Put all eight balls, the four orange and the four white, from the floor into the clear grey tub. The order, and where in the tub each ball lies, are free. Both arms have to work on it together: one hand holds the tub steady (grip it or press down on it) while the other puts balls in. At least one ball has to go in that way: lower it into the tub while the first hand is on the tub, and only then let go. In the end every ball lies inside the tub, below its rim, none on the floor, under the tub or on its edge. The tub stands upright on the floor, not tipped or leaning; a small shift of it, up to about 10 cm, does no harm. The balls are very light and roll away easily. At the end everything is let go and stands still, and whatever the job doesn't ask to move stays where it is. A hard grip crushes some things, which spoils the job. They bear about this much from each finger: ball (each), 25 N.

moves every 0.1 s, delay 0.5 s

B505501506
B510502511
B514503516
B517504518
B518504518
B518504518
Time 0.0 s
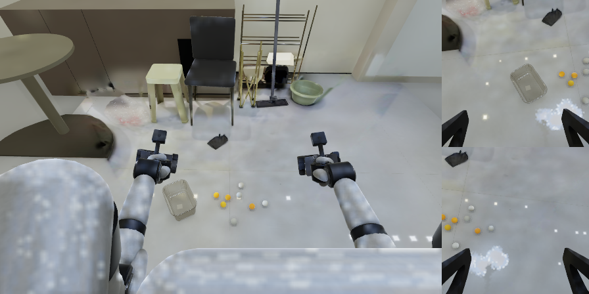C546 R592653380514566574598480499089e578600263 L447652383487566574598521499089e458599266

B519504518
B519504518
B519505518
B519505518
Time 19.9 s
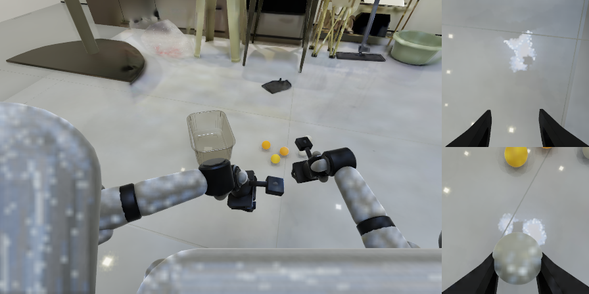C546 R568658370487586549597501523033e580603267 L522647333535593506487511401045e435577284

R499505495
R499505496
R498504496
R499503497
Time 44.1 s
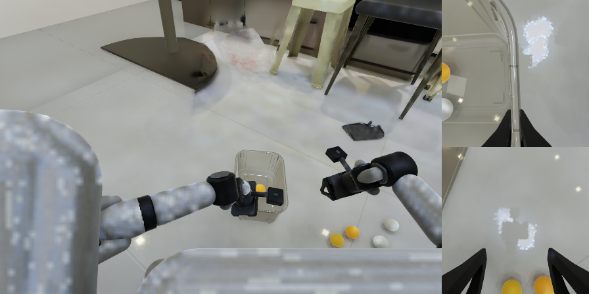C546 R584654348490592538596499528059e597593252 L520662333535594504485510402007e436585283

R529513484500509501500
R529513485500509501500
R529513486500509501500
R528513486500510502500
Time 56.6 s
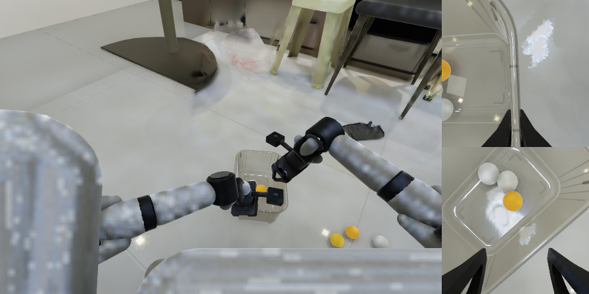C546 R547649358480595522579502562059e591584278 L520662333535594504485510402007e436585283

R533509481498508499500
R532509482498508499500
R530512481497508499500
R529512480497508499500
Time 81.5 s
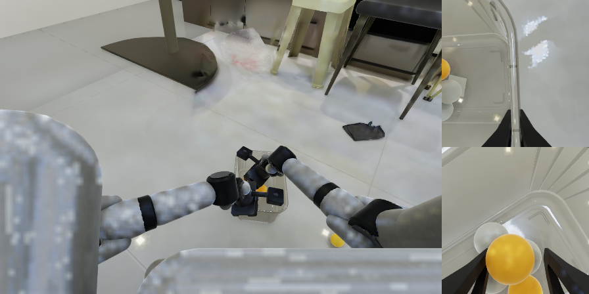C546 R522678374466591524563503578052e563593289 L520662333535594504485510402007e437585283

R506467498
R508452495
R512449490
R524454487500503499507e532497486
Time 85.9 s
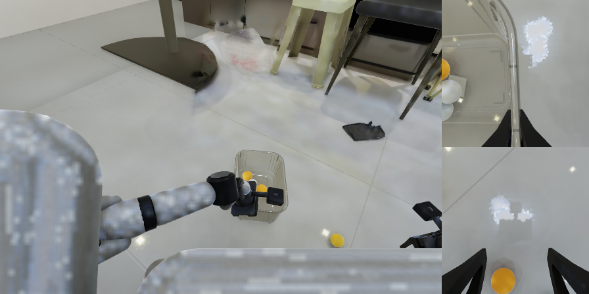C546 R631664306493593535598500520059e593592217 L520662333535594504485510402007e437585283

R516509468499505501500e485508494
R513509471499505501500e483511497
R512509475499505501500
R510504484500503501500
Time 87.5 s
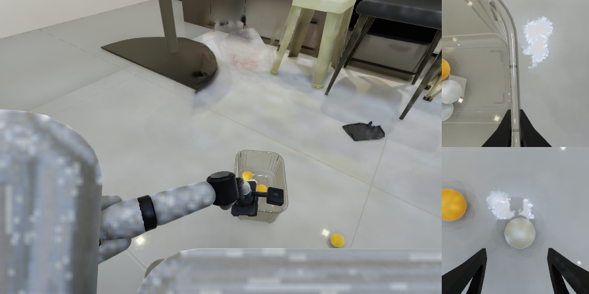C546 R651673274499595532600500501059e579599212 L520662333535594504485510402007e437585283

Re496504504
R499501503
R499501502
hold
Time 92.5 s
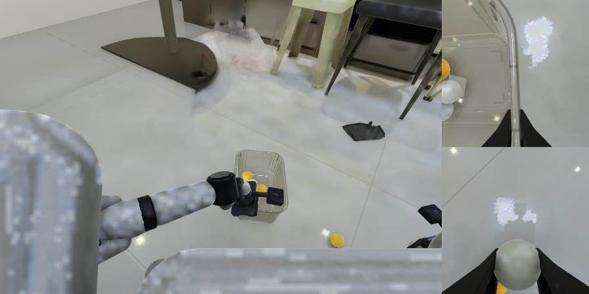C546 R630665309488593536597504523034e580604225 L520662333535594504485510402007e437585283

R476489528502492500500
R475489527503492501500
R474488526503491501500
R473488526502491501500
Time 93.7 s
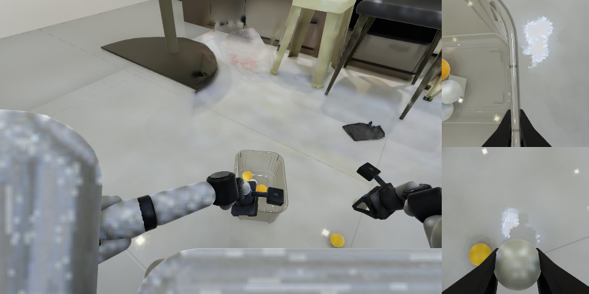C546 R598657338471590534584506555034e586604238 L520662333535594504485510402007e437585283

R472489522503492501500
R472491521503492500500
R471494519503492500500
R470494519503493501500
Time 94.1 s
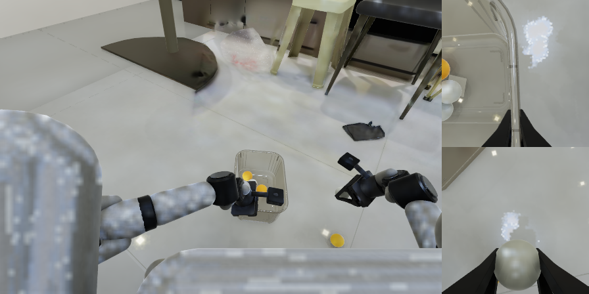C546 R586654346466588532576506564034e587603244 L520662333535594504485510402007e437585283

R470494520503493501500
R469495520503492501500
R469495519503492501500
R469495518503493500500
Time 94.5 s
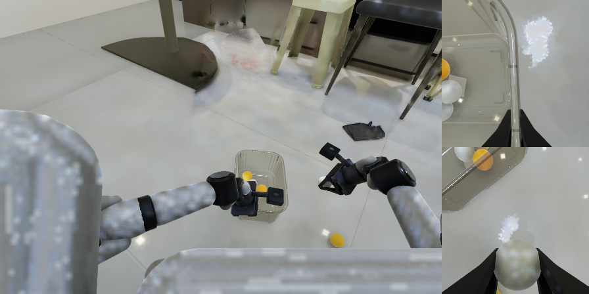C546 R575651352462587530569506572034e587602250 L520662333535594504485510402007e437585283

R468495518503493500500
R467495518504493501500
R468496517504493501500
R466497515503492501500e494496520
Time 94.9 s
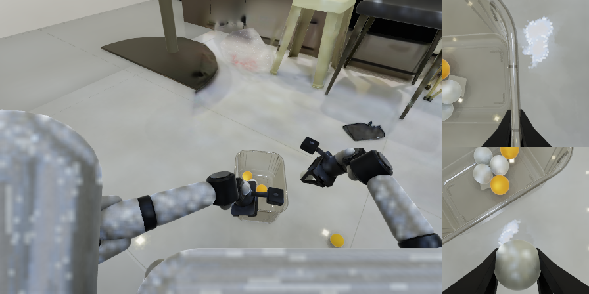C546 R562650358457586527560506580034e586601257 L520662333535594504485510402007e437585283

R466497515503492502500e493495521
R468502515503492502500
R467508513503493502500
R466512509502493502500
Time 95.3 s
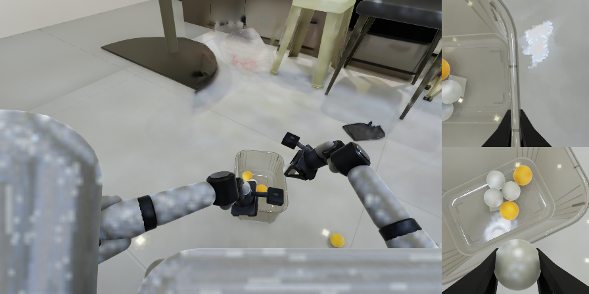C546 R549650363453585524552504586034e583600264 L520662333535594504485510402007e437585283

R474519510502494501500
R480524512503496500500
R483525510502497501500
R483527507
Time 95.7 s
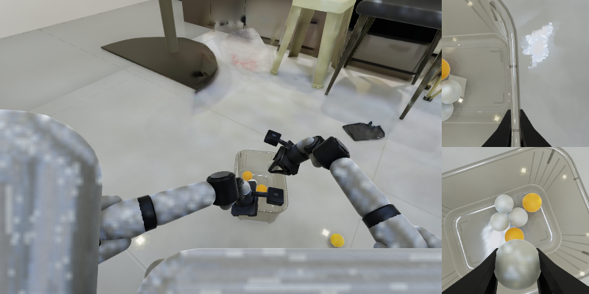C546 R536651368449584521541503591034e579599270 L520662333535594504485510402007e437585283

R487529508
R491518507
R492513506
R493514509
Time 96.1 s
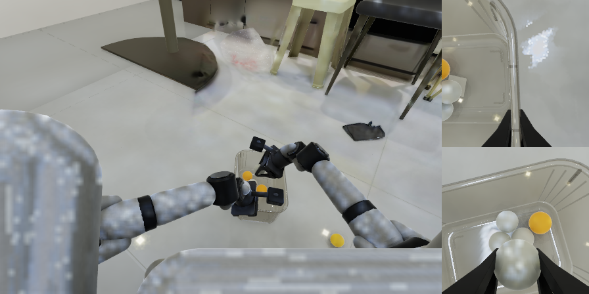C546 R525662370447583517533502594034e572600276 L520662333535594504485510402007e437585283

R495514507
R496510505
R498501508502501500521
R499497508502501500521
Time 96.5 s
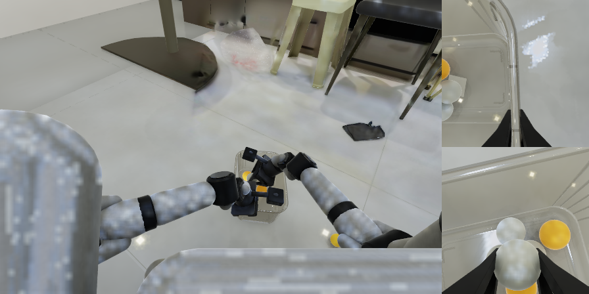C546 R521672371446583516532502595034e566600279 L520662333535594504485510402007e437585283

R500496506502501500513
R501497505
R501498504
R501498504
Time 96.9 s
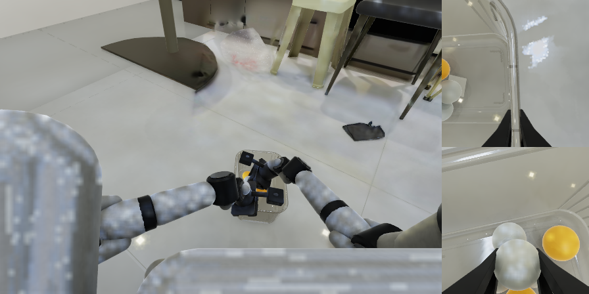C546 R519677371446583516532502595040e563599281 L520662333535594504485510402007e437585283

R501499503
R505483501
R509468499
R515454494
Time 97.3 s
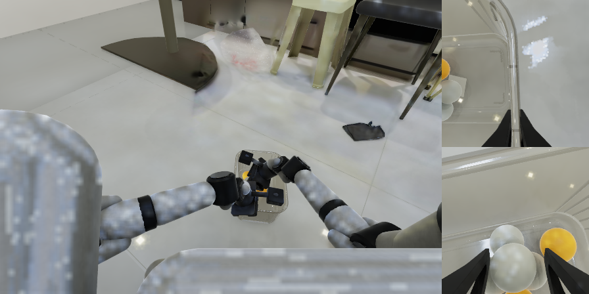C546 R519677372446583517532502595053e563599281 L520662333535594504485510402007e437585283

R518453487
R528460482497501499507
R537471479496503498507e538492482
R541488478496504498505e533493480
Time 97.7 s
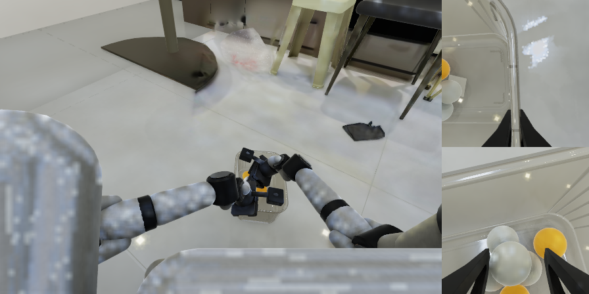C546 R521671374447582520534500594053e565600280 L520662333535594504485510402007e437585283

R540499479497504498500
R533505478496503499500
R529509476496502499500
R530509477497503499500
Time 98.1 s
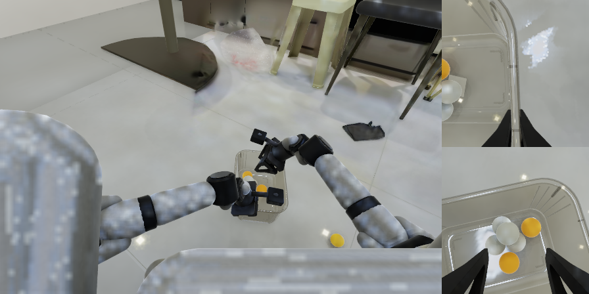C546 R531649371448583521536499593058e578598273 L520662333535594504485510402007e437585283

R529510476497503499500
R528513474497503499500
R527514473497502499500
R526514473497502499500
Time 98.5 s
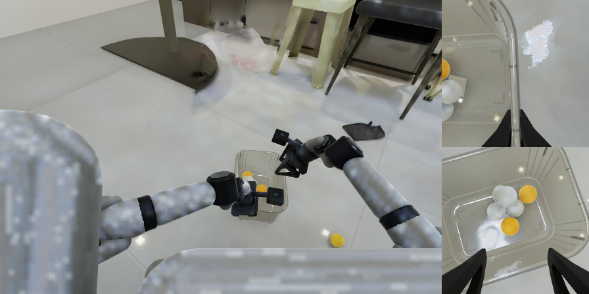C546 R545647365451584523540499591059e587596267 L520662333535594504485510402007e437585283

R524515473498503500500
R523516473498503500500
R522518472498503499500e508498476
R521517471498502499500
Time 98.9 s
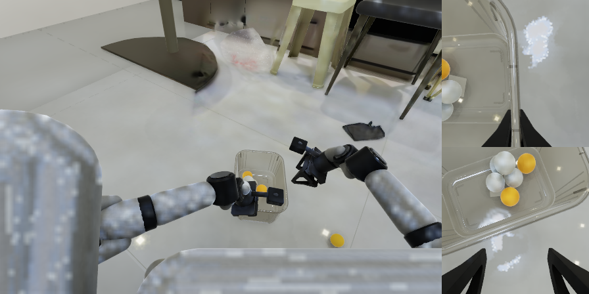C546 R559650357455586524546499589059e592596257 L520662333535594504485510402007e437585283

R522516471498502499500
R521517471498503499500
R518517470498503499500
R517517469498503500500
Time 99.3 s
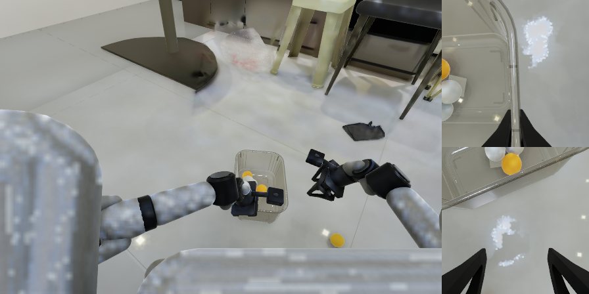C546 R570655348458587525551500586059e595596247 L520662333535594504485510402007e437585283

R517516469498503500500
R516517468498503499500
R513516469498502499500
R510514473498502500500
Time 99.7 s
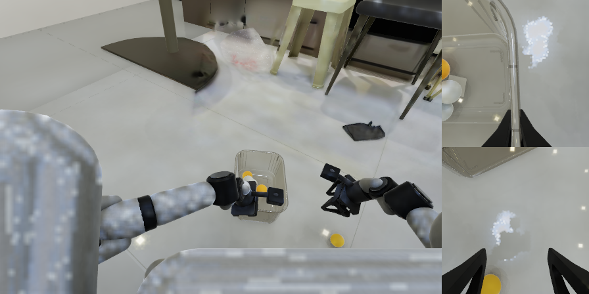C546 R579660339461589526554499584059e596595238 L520662333535594504485510402007e437585283

R508511479
R505510485499501501500
R504511487499502500500
R504512488
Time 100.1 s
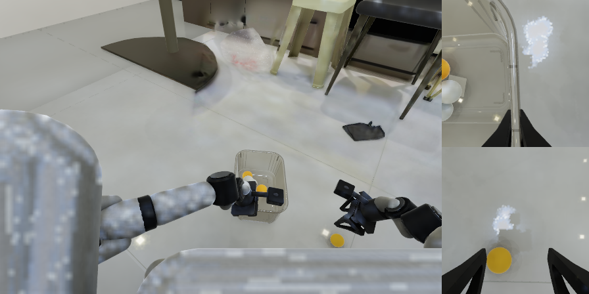C546 R588666327465590526559499581059e595595228 L520662333535594504485510402007e437585283

R504511489
R504509491
R504508492499502500500
R504509492
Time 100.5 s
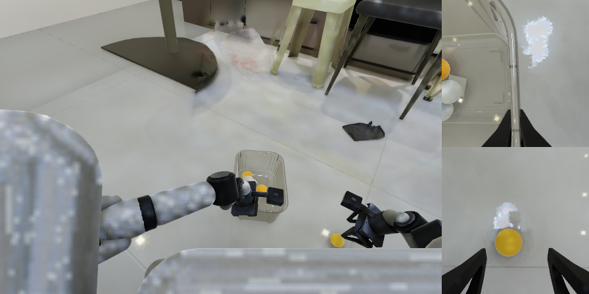C546 R591668321466591526560499580059e594595223 L520662333535594504485510402007e437585283

R503509492
R503508492
R502506495e494504497
R502504496e495504498
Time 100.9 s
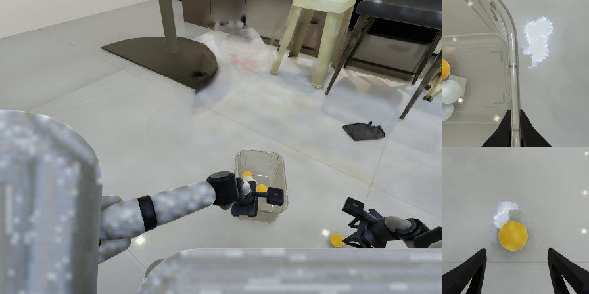C546 R592671319467591526560499580059e593595221 L520662333535594504485510402007e437585283

R501504497
R500503497
R499503497
R500503497
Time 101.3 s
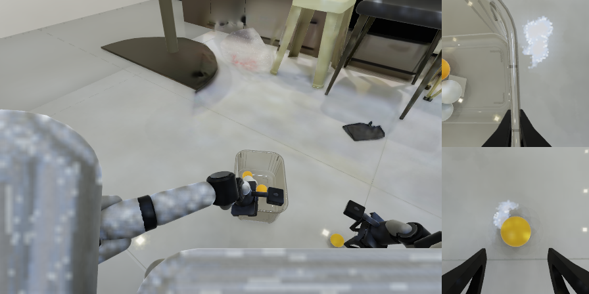C546 R593672317468591526561499579059e593595221 L520662333535594504485510402007e437585283

R500503497
R500502498
R499502499
hold
hold
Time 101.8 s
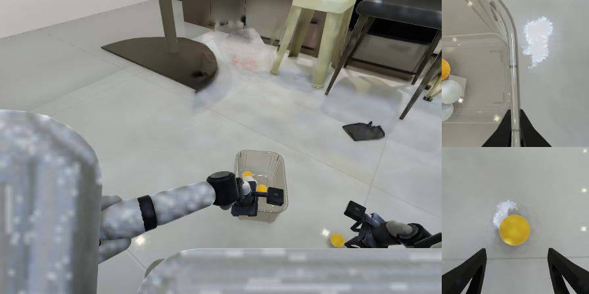C546 R593673317467591526561499579059e592596220 L520662333535594504485510402007e437585283

hold
R497508501
R495515502500501500500
R493523505
R493523511
R495519514
R495515513
R498511511502501499495
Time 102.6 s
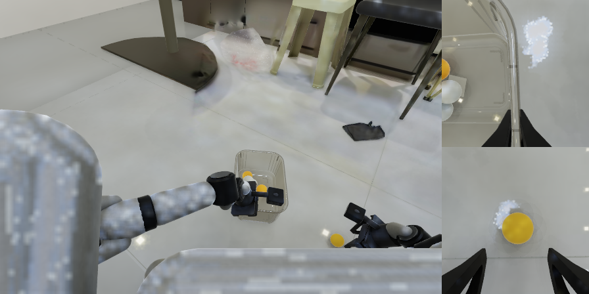C546 R592677314466591524562502579059e591596221 L520662333535594504485510402007e437585283

R498508510501500500495
R499504507501500499492
R500500507502500499492
R500499505502500499492
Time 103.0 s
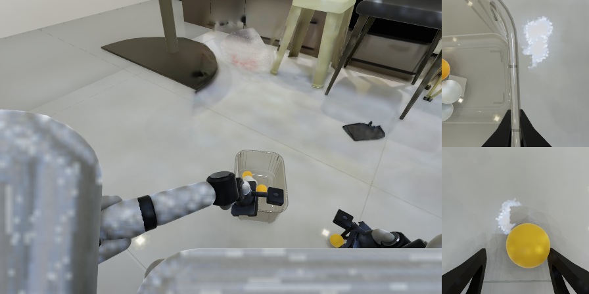C546 R589685316466591524562502578059e590598224 L520662333535594504485510402007e437585283

R500499504501500499492
R500500504501500499492
R500500504501500499492
R500499504501500500492
